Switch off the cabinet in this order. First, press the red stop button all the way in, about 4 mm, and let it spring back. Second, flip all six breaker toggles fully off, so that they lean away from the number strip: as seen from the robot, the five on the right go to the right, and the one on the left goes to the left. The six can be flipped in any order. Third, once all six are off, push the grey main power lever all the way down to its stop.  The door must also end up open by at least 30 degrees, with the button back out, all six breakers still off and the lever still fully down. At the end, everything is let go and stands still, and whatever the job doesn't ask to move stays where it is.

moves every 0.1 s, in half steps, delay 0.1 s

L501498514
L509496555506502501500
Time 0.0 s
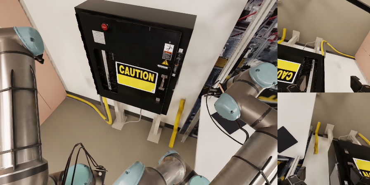C549 R597637372504588548400499509087 L386601387503589546400500506088

L521492618513506501500
L540488690521510501500
L568486757529514502500
L561490718525512500500
L589494752531514499500
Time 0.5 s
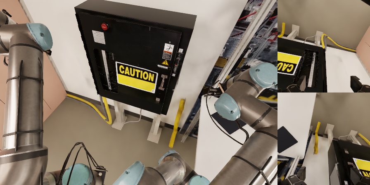C549 R597637372504588548400499509087 L390600407504585552400499510088

L623500777534516496500
L605502724528512498500
L639508747532514495500
L609506680524512497500
L640512700527514494500
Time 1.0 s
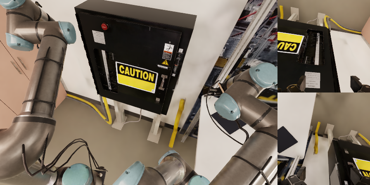C549 R597637372504588548400499509087 L406600444509576564401498517088

L667520706529514491500
L638518663523512493500
L650522660522512491500
L641522638521512491500
L620518610517510492500
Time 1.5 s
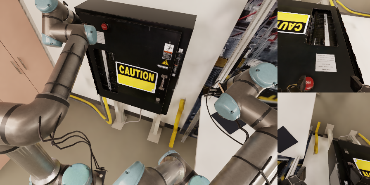C549 R597637372504588548400499509087 L427603471516567573403499523088

L587514576513506495500
L556508547507504496500
L531504526
L515502513
L508502506
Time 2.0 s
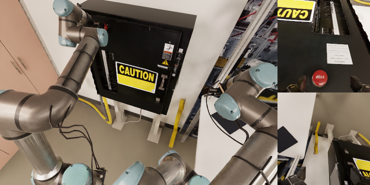C549 R597637372504588548400499509087 L439605482521562576404500526088

L503500503
hold
hold
hold
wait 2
L504506509500500500460
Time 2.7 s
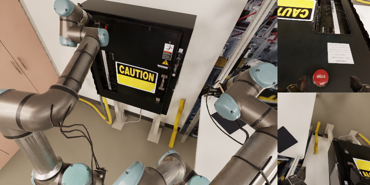C549 R597637372504588548400499509087 L440605483521562576404500526088

L510510516500500500460
L514514524500500500460
L519516528
L517516529500500500460
L516516527500500500460
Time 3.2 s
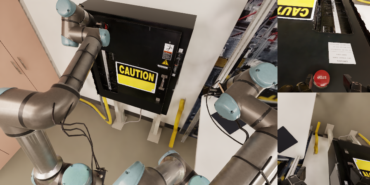C549 R597637372504588548400499509087 L441606485521562576404500527057

L516514525500500500460
L514512524500500500460
L513512522500500500460
L513510520500500500465
L510510516500500500481
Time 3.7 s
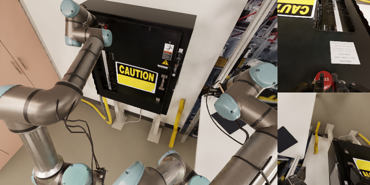C549 R597637372504588548400499509087 L443608489521562576404500527014

L507506513500500502492
L507506511500500502493
L507506511
L507506511
L507506511
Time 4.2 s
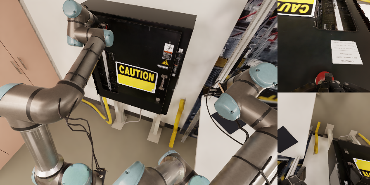C549 R597637372504588548400499509087 L445609491521562576404500527000

L506504509
L506504509
L506504507
L504504507
L504504507
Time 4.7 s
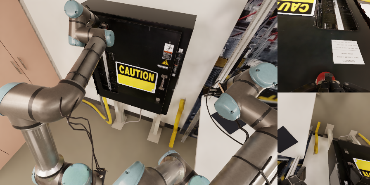C549 R597637372504588548400499509087 L446610492521562576404500527000

L504504507
L504504507
L504504507
L504504507
L506504507
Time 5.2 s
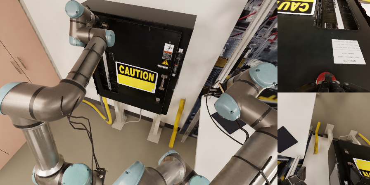C549 R597637372504588548400499509087 L446610493521562576404500527000

L506504507
L506504507
L505504505
L503502505
L503502503
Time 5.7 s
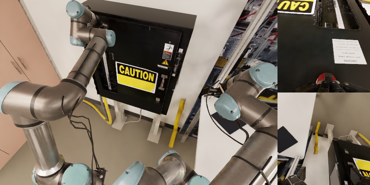C549 R597637372504588548400499509087 L446611494521562576404500527000

L503502503
L503502503
L503502503
L503502503
L503502503
L503502503
L503502503
L503502503
L503502503
L503502503
L503502503
L499494496
L493486489
L493486489
L493486489
L496488491
L497490495
L499494496
hold
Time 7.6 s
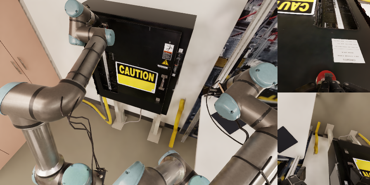C549 R597637372504588548400499509087 L446609493521562576404500527000

hold
hold
hold
L500504502
L500504502
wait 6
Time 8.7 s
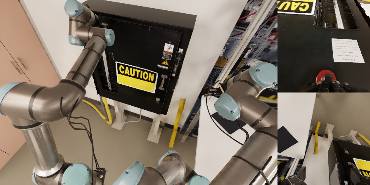C549 R597637372504588548400499509087 L446609493521562576404499527000

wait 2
L498500499501498498500
L492508492503494493500
L483520481507488484500
L472530467511480475500
L462542449515474468500
L453554431517468459500
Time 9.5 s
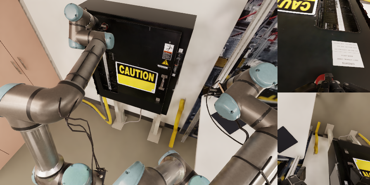C549 R597637372504588548400499509087 L444612491521559578403504522000

L447562412520466454500
L443568396522466452500
L441568386522468452500
L445562385520470454500
L453554394517476459500
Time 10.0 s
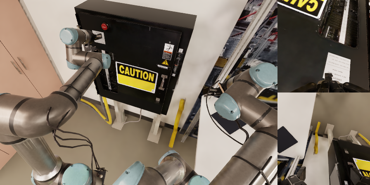C549 R597637372504588548400499509087 L437622479519546587404525507000

L464540416513482468500
L476524442508488480500
L486512464506494488500
L492504481503496495500
L494500491
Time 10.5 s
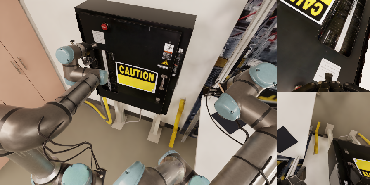C549 R597637372504588548400499509087 L432628467517538591408539501000

L497498497
L498498499
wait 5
L500506508500500498500
L500524529500496492500
L500556562502490481500
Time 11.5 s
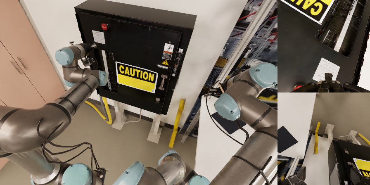C549 R597637372504588548400499509087 L431628467516537591408540500000

L500596598501482469500
L497642630502476456500
L496688651503470444500
L495658622504476454500
L491692623504472448500
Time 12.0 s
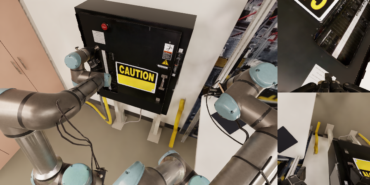C549 R597637372504588548400499509087 L431643481514534593417555493000

L488726616507470441500
L490688589505476452500
L484726582507474443500
L480754566508472439500
L482708547507478449500
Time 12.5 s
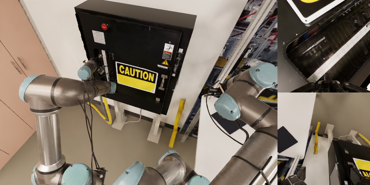C549 R597637372504588548400499509087 L430672498509528596437576484000

L479736534508476445500
L475746514507476443500
L470760497509476440500
L475706491508482453500
L475690479508484455500
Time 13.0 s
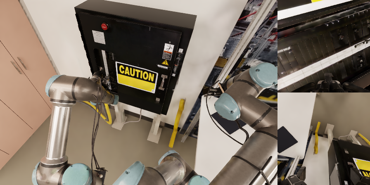C549 R597637372504588548400499509087 L427708503504521598464591481000

L478662474508486463500
L482630475505490470500
L487592480503492479500
L493556485501496487500
L496532491501498494500
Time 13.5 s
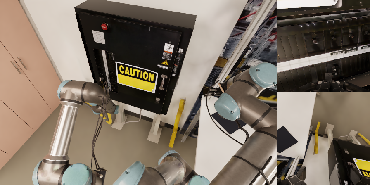C549 R597637372504588548400499509087 L424730500501517598482597483000

L497516495
L498510499
L498506499
L500506500
hold
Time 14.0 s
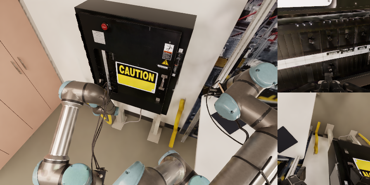C549 R597637372504588548400499509087 L423733499501517599484597483000

hold
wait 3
L501502512503500497500
L501506522505498495500
L501512533508498492500
L501514539510498491500
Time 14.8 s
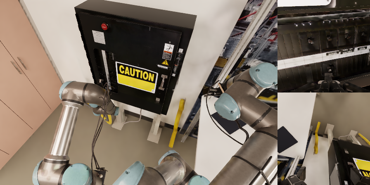C549 R597637372504588548400499509087 L423733500501516599485598484000

L501512533508498492500
L500514535508498492500
L500514537510498491500
L499516541510498491500
L500516543512498489500
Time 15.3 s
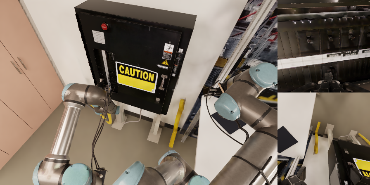C549 R597637372504588548400499509087 L424735506501512599490599489000

L500514535508498492500
L500512537508500492500
L500512537508500492500
L501512541508500492500
L502512545508500492500
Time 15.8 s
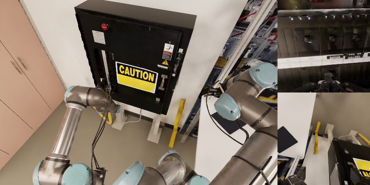C549 R597637372504588548400499509087 L424737511501506600494600494000

L503512547508500492500
L503512547508500492500
L501514547508500492500
L502512543507498494500
L496510544505498495500
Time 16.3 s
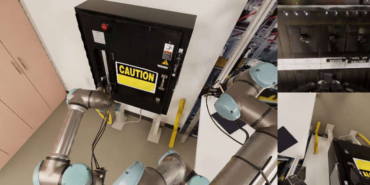C549 R597637372504588548400499509087 L425739518501502600498600498000

L491506543
L492504535
L480502529
L472502523
L467502518
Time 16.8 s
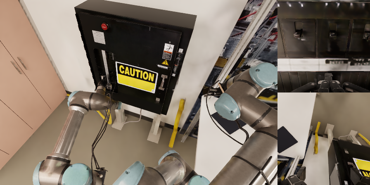C549 R597637372504588548400499509087 L424740524500500600500600500000

L468502513
L474502510
L500500500
L500500500
hold
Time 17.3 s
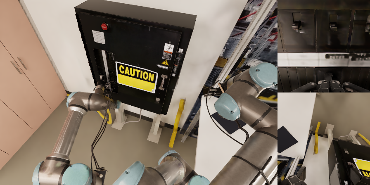C549 R597637372504588548400499509087 L421740526501500600500600500000

hold
hold
hold
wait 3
L500496500
hold
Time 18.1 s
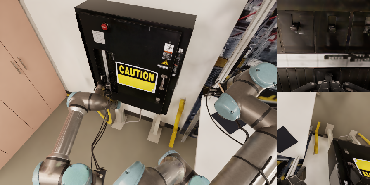C549 R597637372504588548400499509087 L422740525500500600500600500000

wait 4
L496502501
L495502503
L493502504
L489502505
L487504505
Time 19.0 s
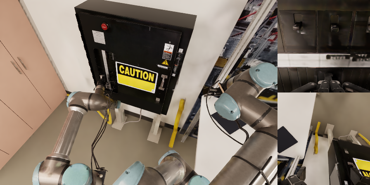C549 R597637372504588548400499509087 L421740526500500600500600500000

L488506503
L488508503
L490508502
L494508501
L496510501
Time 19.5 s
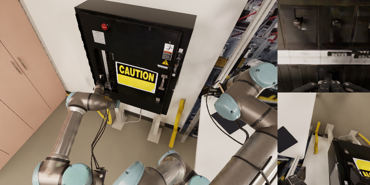C549 R597637372504588548400499509087 L420739526500500600500600500000

L505510495
L512510489
L519506483502506516500
L524502480503510532500
L526494480506514546500
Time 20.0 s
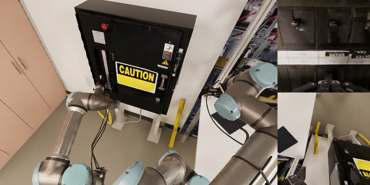C549 R597637372504588548400499509087 L420740525501500600499600500000

L528490481506518554500
L527486482508518560500
L525486484508518562500
L525484484510518561500
L525484484510518561500
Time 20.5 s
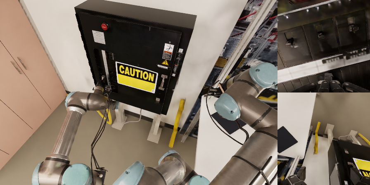C549 R597637372504588548400499509087 L425739522510498599472596505000

L525484486510518561500
L525482486508518562500
L526482488509518564500
L524480488509518564500
L524480490509518564500
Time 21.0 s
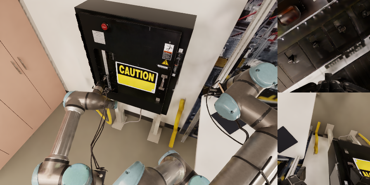C549 R597637372504588548400499509087 L428737520520498598444582513000

L524480490509520564500
L525480492508520562500
L525478492508520562500
L523478493508518562500
L523476493508518562500
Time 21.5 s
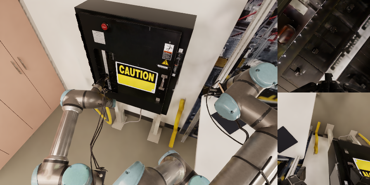C549 R597637372504588548400499509087 L432734519530502595422558523000

L523476495509518564500
L523474495509518564500
L524474497509518564500
L524472497509520564500
L522472499508520562500
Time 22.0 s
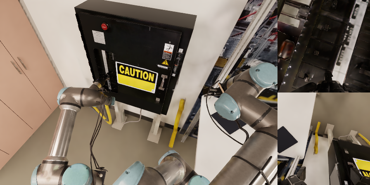C549 R597637372504588548400499509087 L436731518537509593410529532000

L522470499508520562500
L516478500507514548500
L512484499505510532500
L506490501504506518500
L504494499502502510500
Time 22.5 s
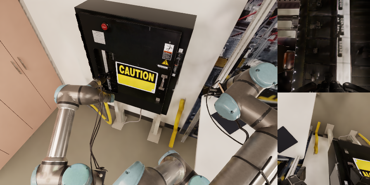C549 R597637372504588548400499509087 L438727518541517590409503541000

L504496499
hold
hold
hold
hold
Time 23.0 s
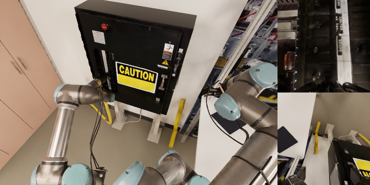C549 R597637372504588548400499509087 L439727518541517590409499541000

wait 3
R496496507 L509500502
R491494514502502500500 L517498504
R487490524 L527500500
R486488528 L534500496
R484486530504502499500 L539502491
R483486533 L540502489
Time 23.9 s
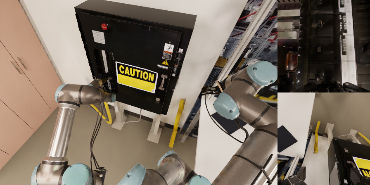C549 R596636374504588548400499509087 L442727518541517590409500541000

R483486533 L532508488
R481486533504502499500 L527514492
R481486535 L506522499
R482486537506502499500 L492528502
R480486537506502499500 L483538506
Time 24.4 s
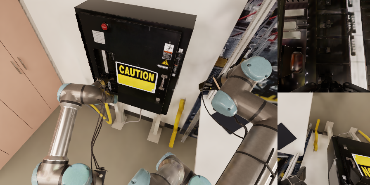C549 R593634379505587550401499510087 L446727517541517590409500541000

R480486537506502499500 L475542508
R480486537 L471544509
R480484539504502499500 L469544509
R480484539504504499500 L469544509
R482486537 L471544509
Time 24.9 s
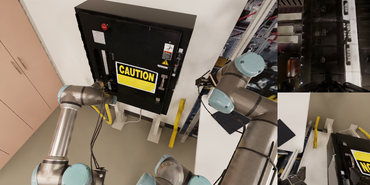C549 R590632384505585552401500511087 L443733518541517590409500541000

R482486537504504499500 L485544506
R482486537 L498546500
R481488535506502499500 L507542496
R483488535 L515534493
R483488535 L521524491
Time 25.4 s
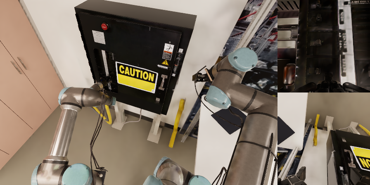C549 R587630389507584553401500513087 L441738519541517590409500541000

R483488535504502499500 L528518489
R483488535 L534516486
R483490535504502499500 L530520487
R483490535 L522522491
R484490537506502499500 L505528497
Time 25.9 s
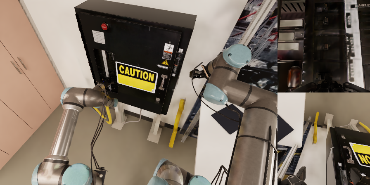C549 R585629394507583555401500514087 L445741517541517590409500541000

R482490537 L492536502
R482490539506502499500 L485542506
R482490539 L479544507
R482490539504504499500 L473546508
R482490539 L471548509
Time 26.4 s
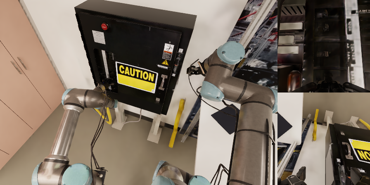C549 R582627400508582557401500515087 L444745518541517590409500541000

R482490539504504499500 L471548509
R482490539 L471548509
R487492532 L477540505
R485492532504502499500 L490538500
R485492534 L503540497
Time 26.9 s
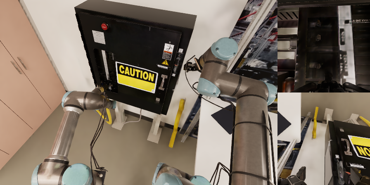C549 R580626405510581558401500516087 L440751519541517590409500541000

R485492534506502499500 L511538493
R485492534 L517532492
R485492534 L522524491
R486494536504502499500 L528518487
R486494536 L534514486
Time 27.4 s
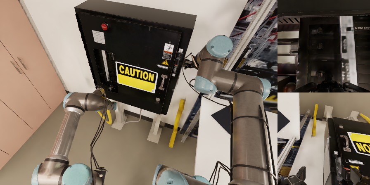C549 R578625410511580559401500517087 L442755519540517590409500541000

R486494536504502499500 L530520487
R486494536 L522522491
R486496538506502499460 L505528497
R485496540506502499460 L492536500
R485496542506502499460 L482540504
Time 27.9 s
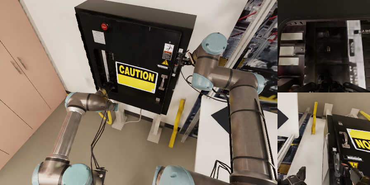C549 R576625416511579561402500518087 L445757517541517590409500541000

R485496542 L477544507
R485496542504504499460 L473546508
R485496542504504499460 L471546509
R484498545504504499460 L471546509
R485498542504502499460 L471544509
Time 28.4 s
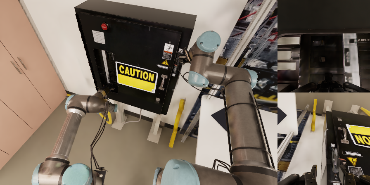C549 R574624422513577562402500520043 L442763519541517590409500541000

R485498542506502499461 L484544504
R485498542506502499475 L498544499
R486498538504502499488 L507540494
R488500538504502499492 L516532490
R488500538 L522522489
